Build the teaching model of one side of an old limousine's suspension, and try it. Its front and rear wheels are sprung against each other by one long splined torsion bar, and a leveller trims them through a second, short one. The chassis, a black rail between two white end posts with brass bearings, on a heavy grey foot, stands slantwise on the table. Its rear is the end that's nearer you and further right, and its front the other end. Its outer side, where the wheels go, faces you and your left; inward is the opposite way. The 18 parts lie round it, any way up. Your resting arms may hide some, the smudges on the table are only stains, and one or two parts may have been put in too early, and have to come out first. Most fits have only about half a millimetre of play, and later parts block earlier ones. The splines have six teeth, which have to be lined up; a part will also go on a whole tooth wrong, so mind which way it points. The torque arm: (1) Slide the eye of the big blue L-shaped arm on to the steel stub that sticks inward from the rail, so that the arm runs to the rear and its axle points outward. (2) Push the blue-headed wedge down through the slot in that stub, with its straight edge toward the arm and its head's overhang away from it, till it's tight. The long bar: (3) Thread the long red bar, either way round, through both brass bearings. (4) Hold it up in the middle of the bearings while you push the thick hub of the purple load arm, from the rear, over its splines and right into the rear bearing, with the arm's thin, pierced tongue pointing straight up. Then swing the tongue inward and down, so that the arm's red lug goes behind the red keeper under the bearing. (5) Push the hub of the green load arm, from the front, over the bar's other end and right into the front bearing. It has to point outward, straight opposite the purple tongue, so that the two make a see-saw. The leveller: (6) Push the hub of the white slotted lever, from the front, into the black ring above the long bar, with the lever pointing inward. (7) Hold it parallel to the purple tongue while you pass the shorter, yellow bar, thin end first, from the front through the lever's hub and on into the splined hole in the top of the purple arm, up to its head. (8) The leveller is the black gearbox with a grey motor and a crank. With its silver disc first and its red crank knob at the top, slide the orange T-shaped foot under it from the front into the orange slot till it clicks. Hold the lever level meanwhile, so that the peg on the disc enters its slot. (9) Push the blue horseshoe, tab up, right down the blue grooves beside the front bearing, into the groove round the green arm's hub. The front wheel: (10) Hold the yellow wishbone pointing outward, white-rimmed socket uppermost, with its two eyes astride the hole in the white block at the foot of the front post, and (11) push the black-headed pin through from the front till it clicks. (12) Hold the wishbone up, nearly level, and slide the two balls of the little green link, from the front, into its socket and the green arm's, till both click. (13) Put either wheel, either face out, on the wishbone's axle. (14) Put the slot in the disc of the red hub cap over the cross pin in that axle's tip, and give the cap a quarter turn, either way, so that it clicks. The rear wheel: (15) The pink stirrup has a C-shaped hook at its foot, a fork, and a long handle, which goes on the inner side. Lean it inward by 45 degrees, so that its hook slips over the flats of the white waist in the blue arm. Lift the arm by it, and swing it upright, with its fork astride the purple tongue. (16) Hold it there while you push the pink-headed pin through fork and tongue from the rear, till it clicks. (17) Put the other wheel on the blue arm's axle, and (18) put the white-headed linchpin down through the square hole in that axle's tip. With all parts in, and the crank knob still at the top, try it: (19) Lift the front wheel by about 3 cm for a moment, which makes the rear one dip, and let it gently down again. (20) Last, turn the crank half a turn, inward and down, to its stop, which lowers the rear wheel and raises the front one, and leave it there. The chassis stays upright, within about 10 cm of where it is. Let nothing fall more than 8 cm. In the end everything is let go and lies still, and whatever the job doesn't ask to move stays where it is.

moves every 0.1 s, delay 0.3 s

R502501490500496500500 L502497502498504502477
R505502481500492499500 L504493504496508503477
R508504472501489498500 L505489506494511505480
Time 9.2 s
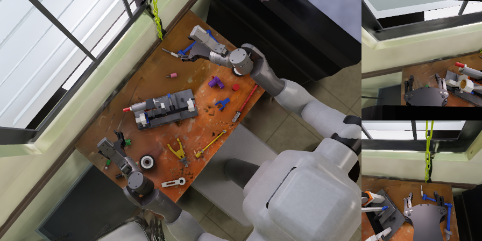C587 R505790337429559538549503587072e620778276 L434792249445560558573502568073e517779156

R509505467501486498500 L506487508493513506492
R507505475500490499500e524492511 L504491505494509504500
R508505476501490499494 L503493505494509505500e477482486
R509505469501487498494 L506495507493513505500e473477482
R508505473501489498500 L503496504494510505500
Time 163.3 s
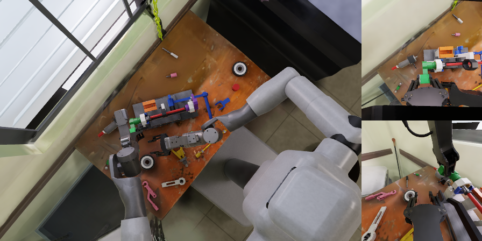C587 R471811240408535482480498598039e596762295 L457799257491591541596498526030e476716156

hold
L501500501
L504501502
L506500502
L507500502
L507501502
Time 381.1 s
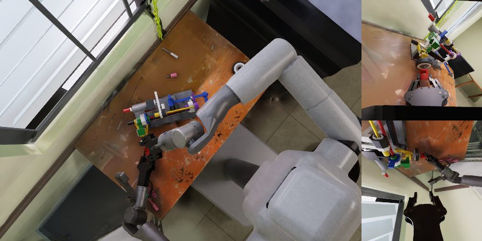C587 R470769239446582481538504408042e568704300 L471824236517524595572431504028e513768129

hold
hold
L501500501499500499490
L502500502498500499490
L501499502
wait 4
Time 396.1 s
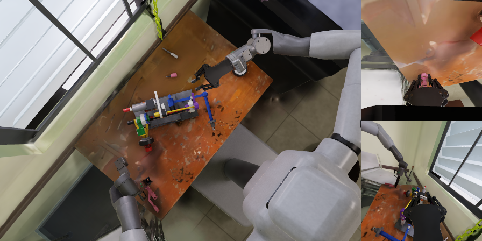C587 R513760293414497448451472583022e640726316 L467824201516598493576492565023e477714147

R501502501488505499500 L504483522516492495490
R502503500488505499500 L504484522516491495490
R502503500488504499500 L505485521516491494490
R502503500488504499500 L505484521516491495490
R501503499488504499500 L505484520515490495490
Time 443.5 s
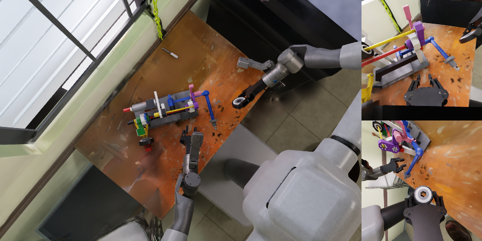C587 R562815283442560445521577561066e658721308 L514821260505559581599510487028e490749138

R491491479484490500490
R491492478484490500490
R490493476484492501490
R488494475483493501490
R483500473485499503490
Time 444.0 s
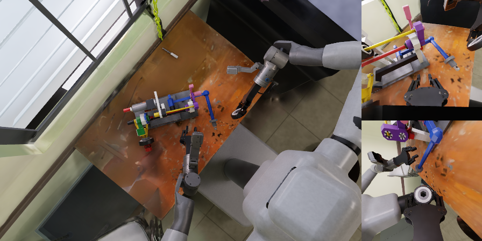C587 R560811271455540420515591538066e650734309 L514821260505559581599510487028e490749138

R476504473487505505490
R485504480491504504490
R483506484494509504490
R478507486495513505490
R485506485496509504490
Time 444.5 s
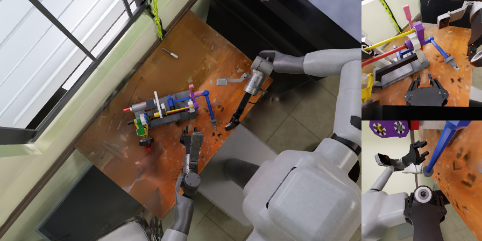C587 R553811259454517413510599514066e642746307 L514821260505559581599510487028e490749138

R486504489497508504490
R485504492498509504490
R487504491498507504490
R490502492498506504490
R491500494498505503490
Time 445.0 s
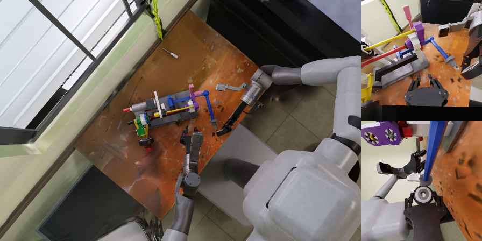C587 R544815254437509423506600506066e643753303 L514821260505559581599510487028e490749138

R492500498499503502490
R491499503500503502490
R491498504500503502490e501507494
R491499503499503502490e500507493
R493498502499502502490
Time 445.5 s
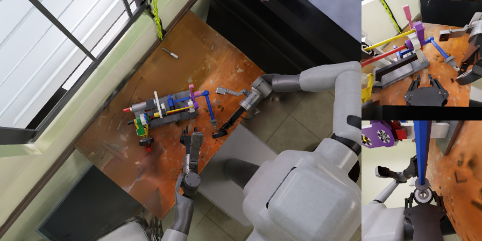C587 R541817253431505428504600504066e643757300 L514821260505559581599510487028e490749138

R496497501
R497496500
R497496500
R497496500
R497496500
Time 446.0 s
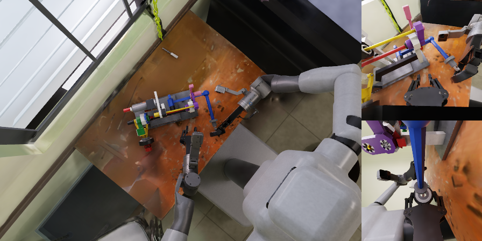C587 R539818254429504430503600503066e643758298 L514821260505559581599510487028e490749138

R497496500
R497496500
R497497499
R498498499
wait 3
R498498502
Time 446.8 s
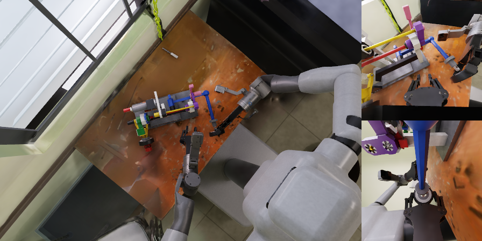C587 R539817254429503430502600502066e642758298 L514821260505559581599510487028e490749138

R497497504500501501490
R498497506
R498499507
R498500509
R498500509
R499500505
hold
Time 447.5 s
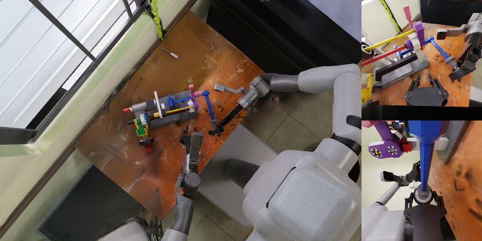C587 R537816256428503430501600502066e642758299 L514821260505559581599510487028e490749138

hold
hold
R499501503
R499501505
R499500506
R499500505
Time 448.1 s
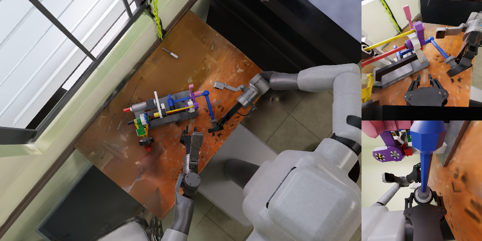C587 R537816258428503430501600502066e641758299 L514821260505559581599510487028e490749138

R499500503
hold
hold
hold
R499500503
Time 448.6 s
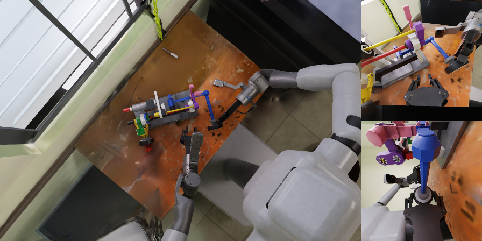C587 R537816260428503430501600502066e641758299 L514821260505559581599510487028e490749138

R498500506
R498500506
R498500506
R498500506
R499500505
R500500502
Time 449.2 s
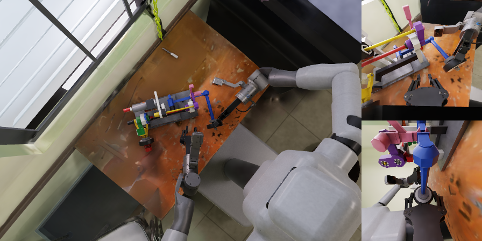C587 R536816262428503430501600502066e640758300 L514821260505559581599510487028e490749138

hold
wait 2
R500501501 L501499501502503503500
R500503501 L502498502504507506500
R500503501500501500514 L503500501505510508500
R500501500501501500508 L502499502507512509500
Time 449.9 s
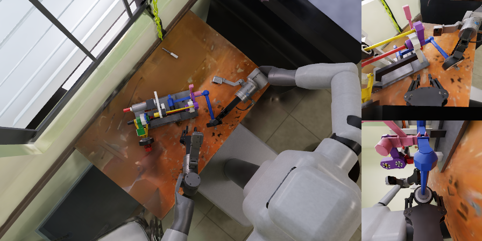C587 R536816263428503430501600502066e639758300 L514821261505557582598512486028e489749138

R500500500500501500506 L502500502508513510500
L501500502508513511500
L502500501507513510500
L503499502507513510500
R510500509 L503499503508513510500
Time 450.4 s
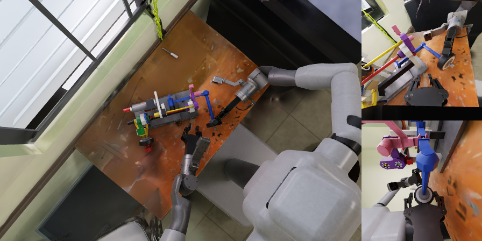C587 R536816264428503431501600503072e640758300 L517820262515547587589532467028e489748139

R518500518 L503499504508513510500
R521501527505501498500 L502500503508513510500
R520498529509503497500 L502499503508513510500
R512497519506502499500 L500501502504507507500
R502496514509503498500 L501500503504507507500
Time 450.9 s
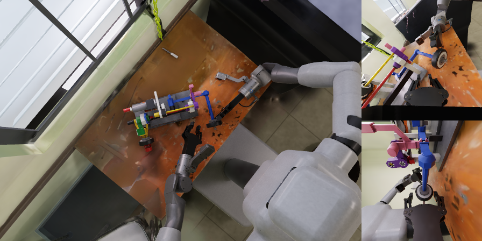C587 R541816270427504432502600504072e642755301 L519818264529537588571553454028e488747141

R495495516515506497500 L503498503507512509500
R495489521517507498484 L502497504509513510500
R496490519517507497484 L501498504509513511500e500504509
R495490519517507497478 L502499504508513511500
R495490518516506497486 L501498505508512510500
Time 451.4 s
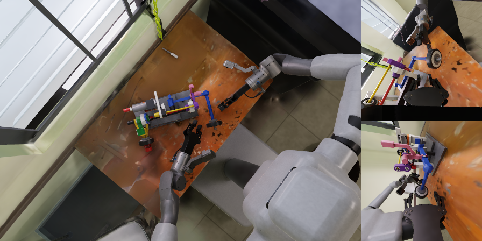C587 R542814281422522442508596526067e650744304 L521817265542531585551569450028e487748145

R495490518516506497479 L502497505508512510500
R495490519517507497485 L501497505509513510500
R495490519517507497484 L501497505509513510500
R495490518517506497491 L501498506508513511500
R495490518516506497495 L501497506509513511500
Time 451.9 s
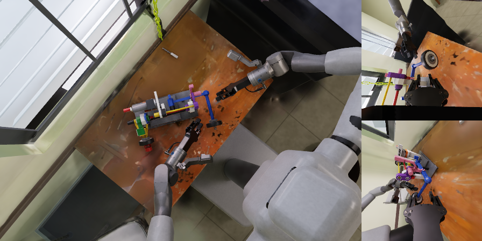C587 R539810293417543464519582553034e656733307 L524816267557528577524585452028e486749152

R495489518517506497500 L501496506509513510500
R492491520517506497500 L501497505508512510500
R489494520517506498500 L501496506509512511500
R484499521517506499500 L501496506509513511500
R480503520517506499500 L501496506509513510500
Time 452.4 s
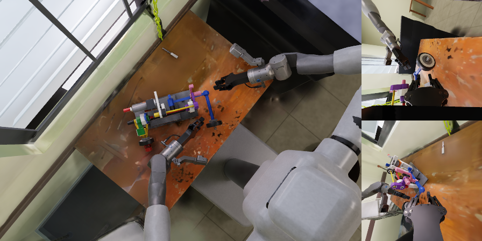C587 R536807304418556491533560573025e658727307 L526816269570529566496593464028e486750160

R477507521516506499500 L501496506508512510500
R476512521515505499500e485538494 L502498505507511509500
R482510515510503500500e488530493 L501497504505508506500
R482513513508504500500 L500499503504506505500
R479517518511504500500 L500499502504506505500
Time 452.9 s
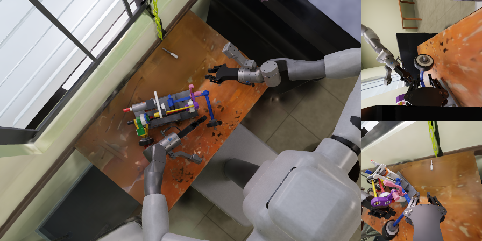C587 R526809317420557518543533584025e653737307 L528814271578533553472595483028e485748169

R475518516511503500500 L501499502504506505500
R476519518511504500500 L500499502503504504500
R476517517510503500500 L499499502
R479516514509503500500 L498499501
R483512513508503500500
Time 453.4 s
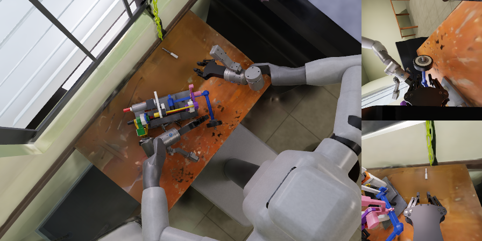C587 R516817326422552534548517586025e643751303 L529814272581535547464593493028e485747174

R486511509506502500500
R489508508505501500500
R491507506504501500500
R493505505504501500500
R494505504503501500500
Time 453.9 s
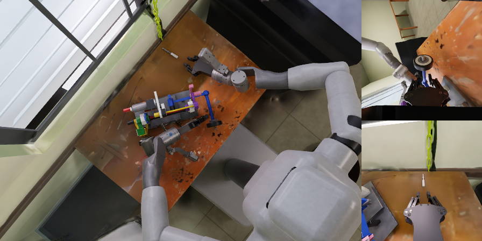C587 R508824332423547543552506585025e633759301 L529814272581536547463593493028e485746174

R494504504
R494504504503501500500
R494503504503500500500
R496504502502500500500
R498501502
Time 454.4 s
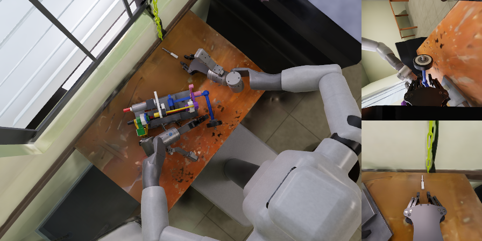C587 R505826335424544547553501585025e629762299 L529814272581536547463593493028e485746174

hold
hold
hold
R493504503500500499494
R488507507500500499494
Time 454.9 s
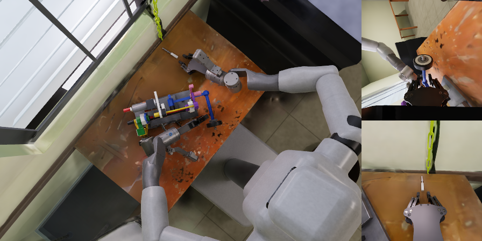C587 R504827335424544548553500585025e626763299 L529814272581536547463593493028e485746174

R490505505
R493505505
R493505504
R493504504
R493503504
R495503503
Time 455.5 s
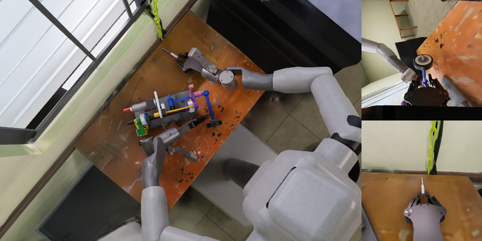C587 R499830338424544548554500584020e621764298 L528814272581536547463593493028e485746174

R495502503
R495503503
R496504502
R499504500
R501504499
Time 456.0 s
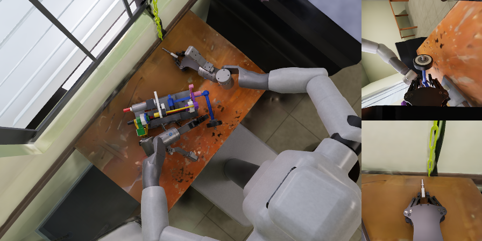C587 R496831340424544548554500584020e618765297 L528814272581536547463593493028e485746174

R501504499500500499481
R502504499500500499481
R502503500500500499491
R502503500500500499492
R502503500500500499492
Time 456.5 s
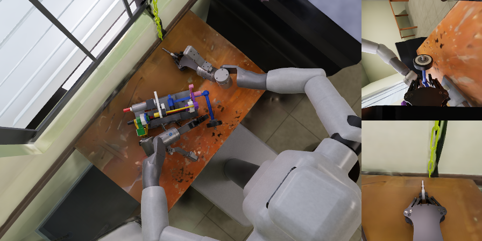C587 R495831340424544548554500584009e618764298 L528814272581536547463593493028e485746175

R502503500
R502503500
R502503500
R502503499
R502502500
R502502500
R502502500
R502502500
R502502500
R502502500
R501502499
R501502499
R501502500
R503489498 L506503504
R505476496 L513506508
R503465491502496498492 L516507507
R501459487504492496492 L513506506
R500461488505492497492 L509504505
R501462487505492497492 L509503505
R502462485506490495492 L509503505
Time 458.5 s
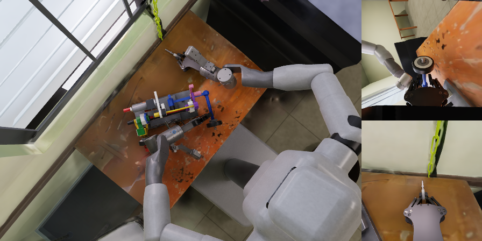C587 R499823337426549546549493587010e623760301 L533816274580536547463592493028e487748177

R501462487506491496492 L509503504
R501462486506491496492 L506502502
R502461484506490494492 L503501501
R501463486505491495492e507487507
R500463485505490496492e506487506 L502500501500500500472
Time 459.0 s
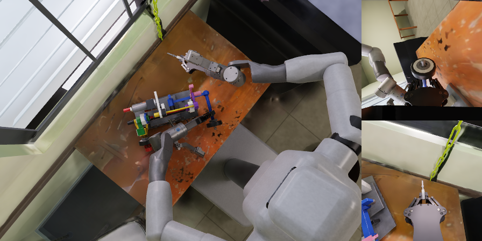C587 R503808330425554539533480592010e630751308 L536817276580536547463592493028e488749178

R503463482506489495492 L502500501500501500472
R501467488506492497492 L502500501500501499485
R501468485506490495492 L502500500500500499487
R504467480507487492492 L502500500500500500487
R499472488505492497492 L502500500500500500487
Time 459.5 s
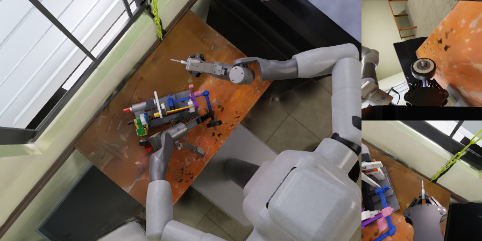C587 R506794322427561532515468594010e634743312 L536817276581536547463593493014e488749179

R500477487505492497492
R505477481507488493492
R505474478508486492492
R505477478508486492492
R505481478508486492492
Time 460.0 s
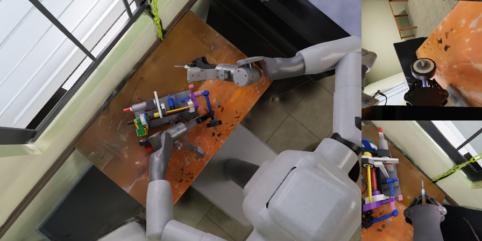C587 R511785314432569525491458590010e633736315 L536817276581536547463593493014e488749179

R505483479509486492492
R505484478509486491492e486471509
R505484477508486491492e484467508
R504482478509485492492
R505484478509485492492
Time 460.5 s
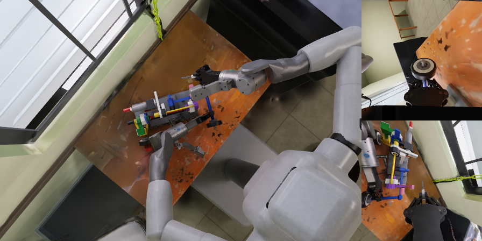C587 R517780303443579520461452579010e629725319 L536818276581536547463592493014e488750179

R505485477508485491492
R505485477508485491492
R505484478509485491492
R506486477509485491492e476455494
R506488478509485491492e476455491
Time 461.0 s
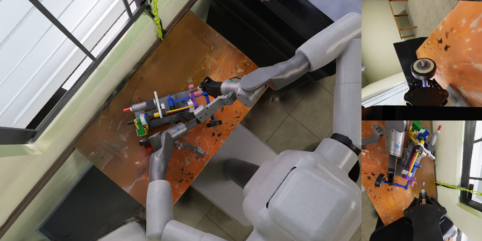C587 R522775293454587518434453559010e619708321 L536817277581536547463593493014e488750179

R507491478509485491492
R507495478509485491492
R508499477509485490492
R508504477509485490492
R508508477508484490492e468470477
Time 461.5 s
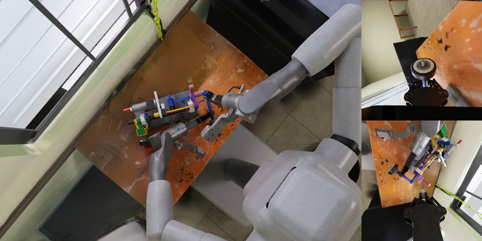C587 R527772282467592522415461535010e607689316 L536817277581536547463593493014e488750179

R509514477508484489492e465473474
R508516480509485490492
R510521478508486489492
R510524478508485489492
R510527477508485489492
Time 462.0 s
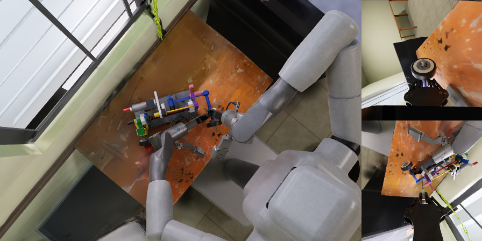C587 R532778272479594529403476507010e590678306 L536817277581536547463593493014e488750179

R510526478507486489492e460498463
R506516485504491493492e475496472
R504512490504493495492
R504514489504492495492
R505514488503492494492
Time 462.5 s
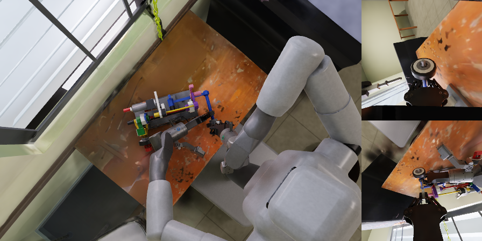C587 R537790263489592537401495484010e572677292 L536817277581536547463593493014e488750179

R504510490502494496492
R501509494501497498492
R501509497
R500508498
R500507498
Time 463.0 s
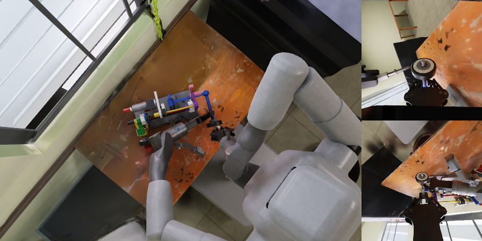C587 R539796259492591541403502476010e564679285 L536817277581536547463593493014e488750179

R500507498
R500507498500498499492
R500506497
R500503497
R500500497e500504503
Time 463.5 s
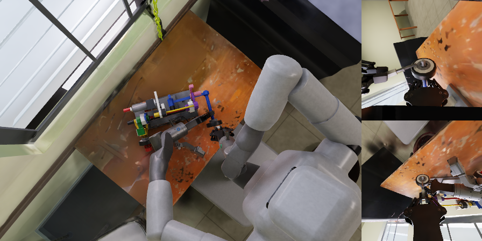C587 R539800260493591541403503476010e562682285 L536817277581536547463593493014e488750179

R499500497e500503503
R500500496
R499499497
R500499497
R500499497
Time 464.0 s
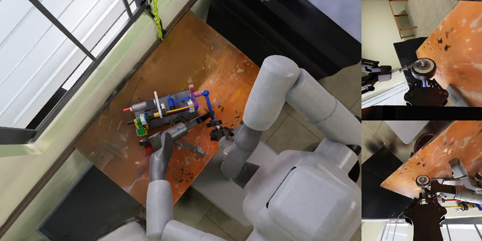C587 R539801260493591541403504476010e562684285 L536817277581536547463593493014e488750179

R499499497
R499499497
R500499497
R500499497
R500499497
R500499497
R500499497
R500500498
R499500499
hold
R499500501500499501492
R499501502499498502492
R500502504
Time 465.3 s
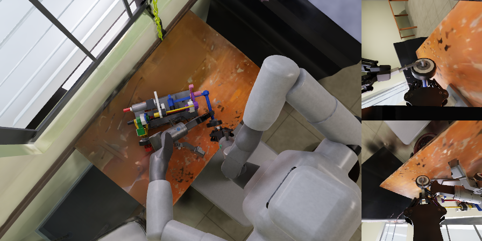C587 R539800259493591541403504475010e562683285 L536817277581536547463593493014e488750179

R500502504499499501492
R500501502
hold
hold
hold
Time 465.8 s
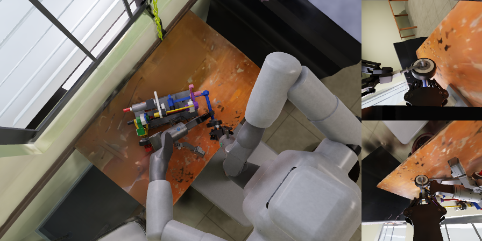C587 R538801261489591539404500473010e563684287 L536817277581536547463593493014e488750179

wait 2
R500503499
R500504499
R500504500
R499504501
R499505500
R500505500
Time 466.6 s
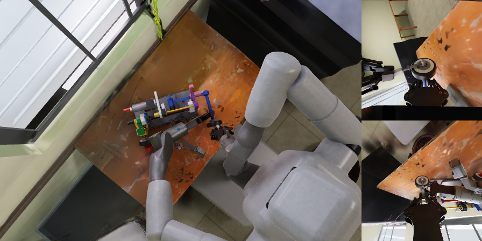C587 R539802260489591539404501473010e563685287 L536817277581536547463593493014e488750179

R500503500
hold
hold
hold
hold
